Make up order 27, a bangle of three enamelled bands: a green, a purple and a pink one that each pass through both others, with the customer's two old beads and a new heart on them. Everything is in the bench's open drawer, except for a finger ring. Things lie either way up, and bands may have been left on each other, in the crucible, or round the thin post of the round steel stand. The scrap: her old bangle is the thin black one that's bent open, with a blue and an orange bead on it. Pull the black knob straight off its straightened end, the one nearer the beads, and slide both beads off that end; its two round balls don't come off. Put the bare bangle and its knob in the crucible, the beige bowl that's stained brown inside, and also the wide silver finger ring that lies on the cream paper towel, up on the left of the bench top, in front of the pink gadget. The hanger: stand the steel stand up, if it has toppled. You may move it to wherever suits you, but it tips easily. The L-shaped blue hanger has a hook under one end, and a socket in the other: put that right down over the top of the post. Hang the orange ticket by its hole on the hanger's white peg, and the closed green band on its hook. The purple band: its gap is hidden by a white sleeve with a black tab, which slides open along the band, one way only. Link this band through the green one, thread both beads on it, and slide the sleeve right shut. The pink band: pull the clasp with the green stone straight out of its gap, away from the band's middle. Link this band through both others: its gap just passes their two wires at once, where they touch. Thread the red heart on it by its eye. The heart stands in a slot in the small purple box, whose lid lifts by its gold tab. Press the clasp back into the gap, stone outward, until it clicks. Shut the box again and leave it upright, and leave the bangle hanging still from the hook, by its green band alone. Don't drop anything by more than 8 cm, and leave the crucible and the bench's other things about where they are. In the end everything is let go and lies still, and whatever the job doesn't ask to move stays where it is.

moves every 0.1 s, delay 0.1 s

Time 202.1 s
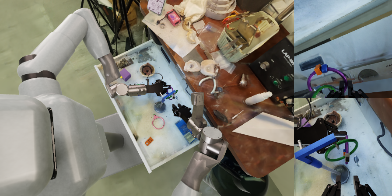C575 R536686295467570563594528519024e520638182 L531692321593529521489467594006e434627367

L498508493
L499505496e495509498
L499504497e494509498
L498506498
L498507497
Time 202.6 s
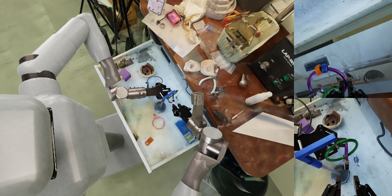C575 R536686295467570563594528519024e520638182 L531694318594529520489467594006e434630365

L499506496
L499505496
L499504497
L499502499e495504499
Le495503500
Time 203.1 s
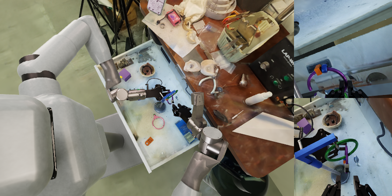C575 R536686295467570563594528519024e520638182 L531696317593529521489467594006e435632364

hold
hold
hold
R498507505
R496512509
R494513510
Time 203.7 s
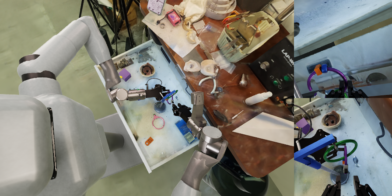C575 R536688296467570563594527519024e520639183 L530697317593529521489467594006e434633364

R494511508
R495509507
R496508505
R497507504
R498506504
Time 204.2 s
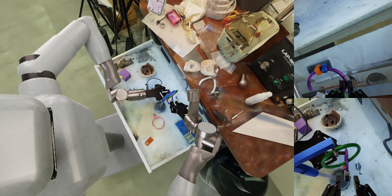C575 R534692300467570563594528519024e519641186 L530697317593529521490467594006e434633364

R497506505
R497506505
R497505503
R499503501
hold
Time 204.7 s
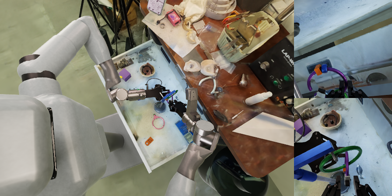C575 R533694302467570563594528519024e519641188 L530697317593529521490467594006e434633364

hold
hold
R499501500500500501484
R499501500500500501484
R499501500500500500491
hold
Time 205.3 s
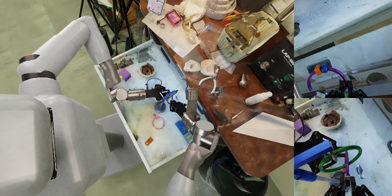C575 R533694302466570563594528519010e519642188 L530697317593529521490467594006e434633364

hold
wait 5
R500501499505501501500
R500502498509502502500
R500503497511504503500
R499503497512505503500
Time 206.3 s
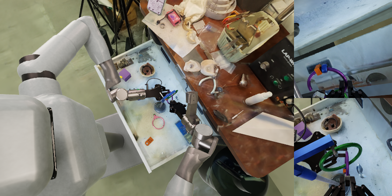C575 R533695301467564569594528519010e516644185 L530697317593529521489467594006e434633364

R499504497513504503500
R499504497513504503500
R499505497512504503500
R499505498512504503500
R499505498512504504500
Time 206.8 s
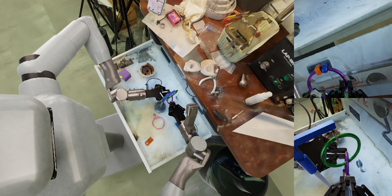C575 R533696301470545584594527519010e509651178 L530697317593529521490467594006e434633364

R499505498513504504500
R499505498513504503500
R499506499512505503500
R499505499511504503500
R499505499510503503500
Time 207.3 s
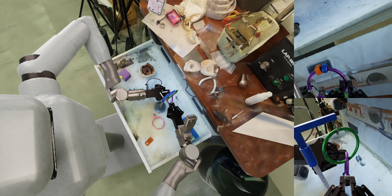C575 R532698300474525593594527519010e502657177 L530697317593529521490467594006e434633364

R499504500506502502500
R499504500
R500502500
hold
hold
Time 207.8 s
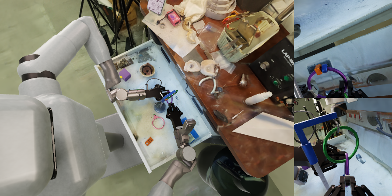C575 R532698300476515596594527519010e500659178 L530697317593530521490467594006e434633364

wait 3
R500501499499500501510
R500501499499500501510
R500499500500500500508
hold
hold
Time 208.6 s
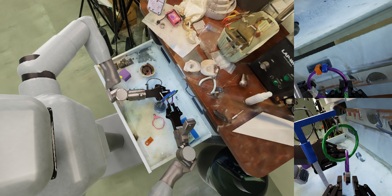C575 R532699300476515596594529519019e499659178 L531696317594529520490467594006e434633364

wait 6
R502499493 L499501500500500499494
R503498488 L499502500
R504499486 L499503500
R502499492
R501499493
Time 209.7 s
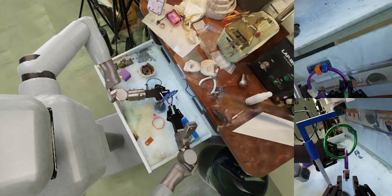C575 R533698296476516596594528519020e500659175 L530697317594528521489467594006e434633364

R501498493 L499501500
R502499493
R501499494
R501499494 L500501500e494505499
R501499493 Le494505499
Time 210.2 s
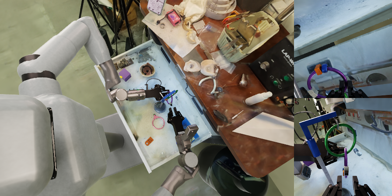C575 R534698293476516596594528519020e499658173 L530697317594528521489467594006e434633364

R501499495 L500501502
R500500497 L500500501
hold
hold
hold
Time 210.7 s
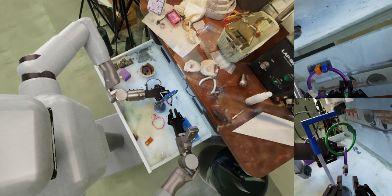C575 R534698291476516596594528519020e499658172 L530698317594528521489467594006e432634364

hold
hold
hold
L500500500499500500514
L500500500499500500514
L500500500500500500511
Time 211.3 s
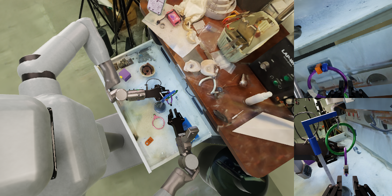C575 R534698291476515596594528519020e499658172 L530697317594528520489467594012e432635364

hold
hold
hold
hold
hold
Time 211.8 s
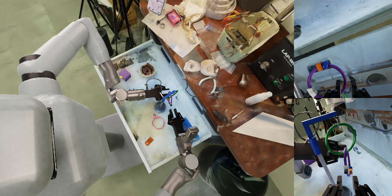C575 R534698291476515596594528519020e499658172 L530697317594528520489468594018e432635364

hold
hold
hold
hold
hold
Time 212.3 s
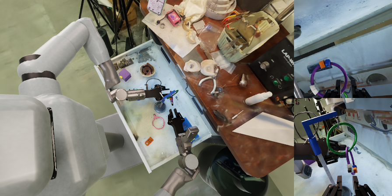C575 R534698291476515596594528519020e499658172 L530697317594528520489468594018e432635364

hold
hold
hold
hold
hold
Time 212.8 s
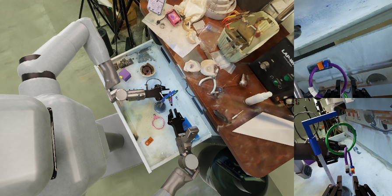C575 R534698291476515596594528519020e499658172 L530697317594528520489468594018e432635364

hold
hold
hold
hold
hold
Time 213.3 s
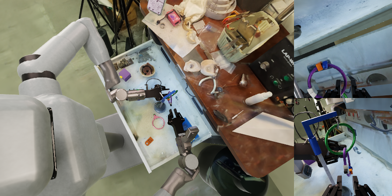C575 R534698291476515596594528519020e499658172 L530697317594528520489468594018e432635364

hold
hold
hold
hold
hold
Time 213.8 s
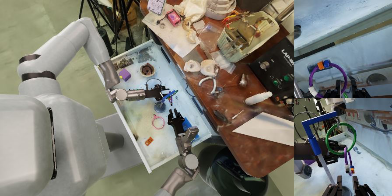C575 R534698291476515596594528519020e499658172 L530697317594528520489468594018e432635364

hold
hold
hold
hold
hold
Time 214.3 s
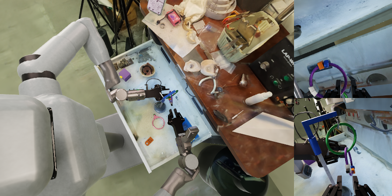C575 R534698291476515596594528519020e499658172 L530697317594528520489468594018e432635364

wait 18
L486495498499499499500
L472491495
L477496495
L489494502492499497500
L495487509485498491500
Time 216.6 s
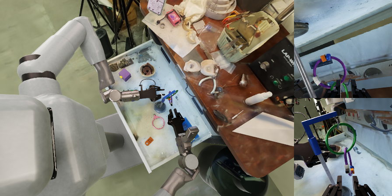C575 R534698291476515596594528519020e499658172 L523695316594527521488470595018e428634365

L496486513483497490500e477497504
L497488514484497491500e479499503
L498488515484497490500
L499488515484497490500
L499488515485497490500
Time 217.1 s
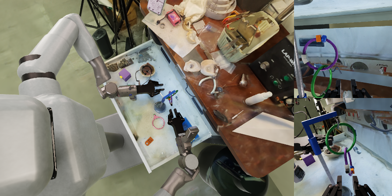C575 R534698291476515596594528519020e499658172 L521688320597516518482500598018e420632366

L499487514484497490500
L499488514484497491500
L499487514484497490500
L499487514484497490500e489505497
L499488514484497490500e488507496
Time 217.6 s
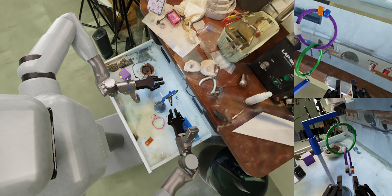C575 R534698291476515596594528519020e499658172 L521681327598503520480536591018e416632366

L498488516484496490500
L498488514484496490500
L499486512484497490500
L499486513484497490500
L497487516484496490500
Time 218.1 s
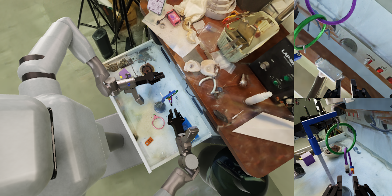C575 R534698291476515596594528519020e499658172 L521674333596492525486564575018e410637363

L497488516484496490500
L497487516484496489500
L497486515484496489500e481516483
L498486514484496490500
L497487514483496490500
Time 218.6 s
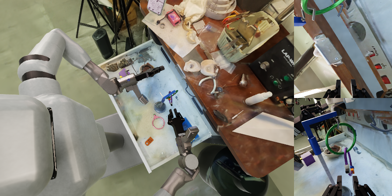C575 R534698291476515596594528519020e499658172 L520668340592483535496585552018e399645355

L498486513484497489500e480518476
L498486514484497490500e480519472
L496488517483495490500
L497486516484495490500
L498487515484496490500
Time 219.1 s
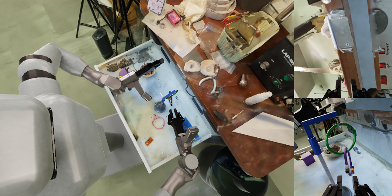C575 R534698291476515596594528519020e499658172 L519662346586478546511596524018e391653344

L498486515484496489500e492515474
L497487515484495489500e494516472
L496488516483495490500
L497487515484496490500
L497486515484495489500
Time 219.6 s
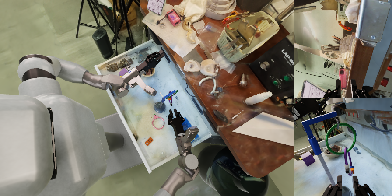C575 R534698291476515596594528519020e499658172 L518656353579479558528596496018e390660333

L497486516484495490500
L498486515484495490500
L498486515484495489500
L498486515484495489500
L497486516484495489500
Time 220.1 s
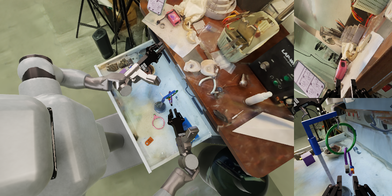C575 R534698291476515596594528519020e499658172 L517651360570485570546584472018e392666323

L497487515484495489500
L497490515484495490500
L498492515484495490500
L498494516484494490500
L497495516484494490500e520509473
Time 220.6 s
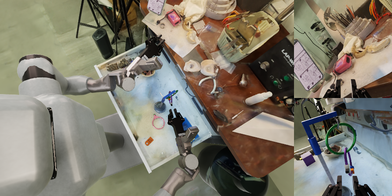C575 R534698291476515596594528519020e499658172 L516647367562495578563563454018e399670312

L497497516484494491500
L496499516483493491500
L497499516483493491500
L497498516483493491500e525503491
L497498516484493491500e525502495
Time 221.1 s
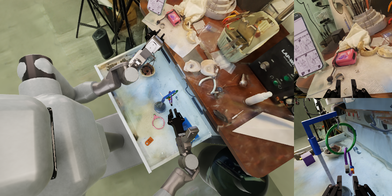C575 R534698291476515596594528519020e499658172 L515648374554511583576536446018e410674300

L497496515486494491500
L498498510491496494500
L497498509492496496500e512500504
L498501508491497496500e512500508
L498496510493497495500
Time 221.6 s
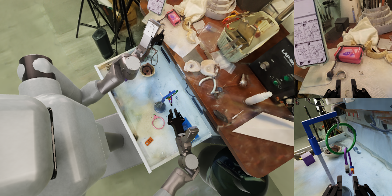C575 R534698291476515596594528519020e499658172 L515648379550523584583514447018e419674298

L497498508494497496500
L497499507493496496500
L498500508492496496500e511499508
L498500507493497497500e508500514
L498497506
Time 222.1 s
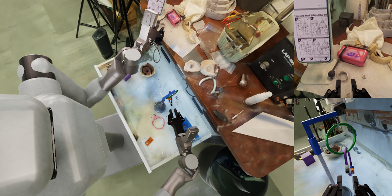C575 R534698291476515596594528519020e499658172 L514648382548530583587500450018e425674298

L499498503
L499500502
L498501502
L498500502
hold
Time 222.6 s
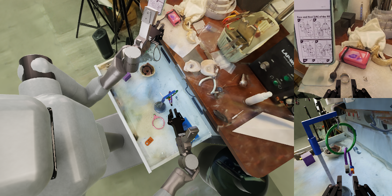C575 R534698291476515596594528519020e499658172 L514647383547531583587500451018e426674300

hold
hold
L504505507500500500512
L507510512500500500512
L505508509500500500507e494500518
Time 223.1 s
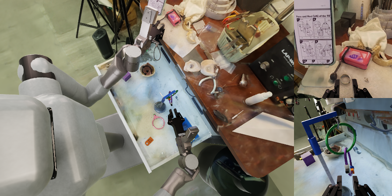C575 R534698291476515596594528519020e499658172 L515649384547531583587500451026e426674302

L504507508e493500521
L505505508
L505507507
L505505506
L503504505e496499514
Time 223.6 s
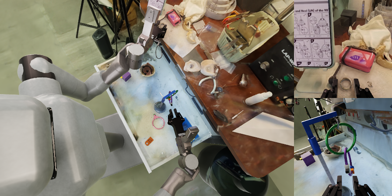C575 R534698291476515596594528519020e499658172 L517652388547531583587500451030e424673308

L503504504e494498516
L503503504
L503504503
L503504503
L503503502
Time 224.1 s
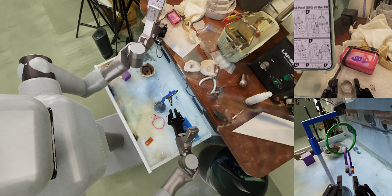C575 R534698291476515596594528519020e499658172 L518654391547531583587500451030e423673313

L502502500
L501502499
L500502499
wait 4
L500501500500500500469
L500501500500500500469
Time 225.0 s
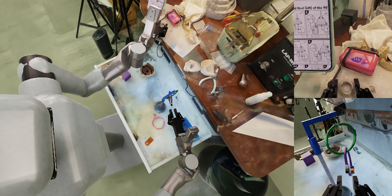C575 R534698291476515596594528519020e499658172 L518654391547531583587500451026e423673313

L501501500500500500478
L501501500500500500478
L501501500500500500478
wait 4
L495490490
L490479481
L488482472499501500490
L488490468499500501490
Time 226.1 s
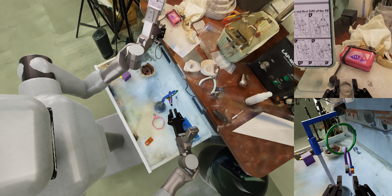C575 R534698291476515596594528519020e499658172 L516651386546532583587500451022e423673310

L488496465499500502490e492502485
L494497477e494501494
L495506480498501501490
L492516476496500503490
L492520471495501504490
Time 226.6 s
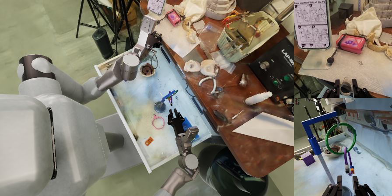C575 R534698291476515596594528519020e499658172 L511652373545537581587502451022e420674303

L493525480495500504490
L493531488495500503490
L494523495496500502490
L494524496496500502490
L493529498495499502490
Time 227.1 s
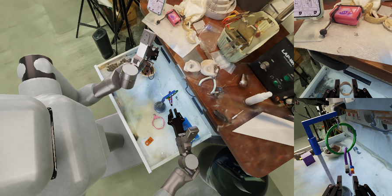C575 R534698291476515596594528519020e499658172 L509665364544546577586502449022e414674296

L494523499496499502490
L493522500496499502490
L493528499495499502490
L494522500497499502490
L494522500496499502490
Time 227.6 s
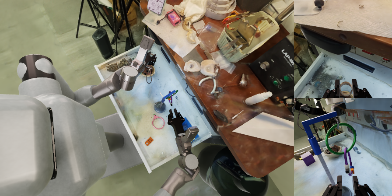C575 R534698291476515596594528519020e499658172 L506678363542554573586501450022e410673294

L493529499495499502490e491499505
L494522500497499502490e492499507
L494521501497499502490
L495527498495499502490
L494521500497499502490
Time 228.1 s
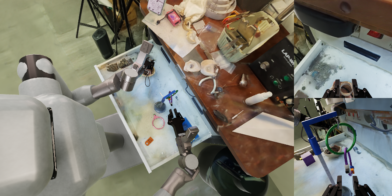C575 R534698291476515596594528519020e499658172 L504692361539562568587500450022e406673295

L495518500497499501490e494499507
L495520500497499501490e494499509
L494519501498500502490
L497513500498500501490
L498509501498499501490
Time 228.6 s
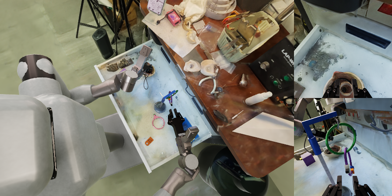C575 R534698291476515596594528519020e499658172 L501703360537567564587500450022e403672297

L498509502
L498507502499500500490e497500508
L498506502e497500510
L498504502500499501490
L499504500
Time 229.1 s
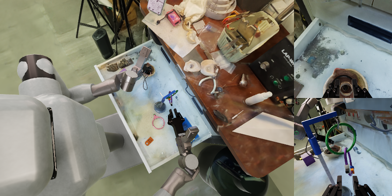C575 R534698291476515596594528519020e499658172 L500708360536569562587499450022e402672298

L500503500
L500504501499500500490
L500502501
L500499503e499500507
L500498502e499500507
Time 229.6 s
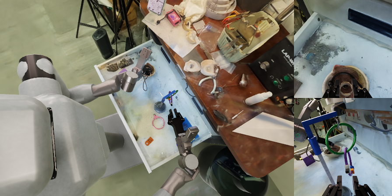C575 R534698291476515596594528519020e499658172 L500711360535571561587499451022e402672298

L501497502
L501497501
L501497502
L501497502
L501498502
hold
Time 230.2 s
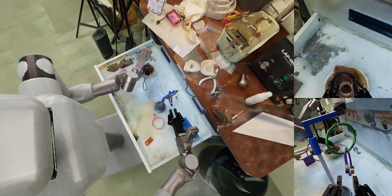C575 R534698291476515596594528519020e499658172 L500711360535571561587500451022e401672300

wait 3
L500502500
L500505500
L500507499
L500508499
L499508499
